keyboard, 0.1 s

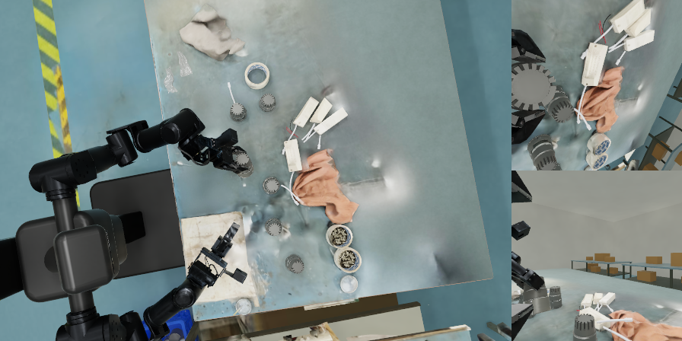R -61 1217 -122, 56 0 83, 0 100 0, 107. L -46 1308 88, 74 65 -17, 13 -39 -91, 58. Camera 1464, 0 100 4, 100 0 0

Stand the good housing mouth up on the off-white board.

L> a1 r11 s14 k4 l1 x21
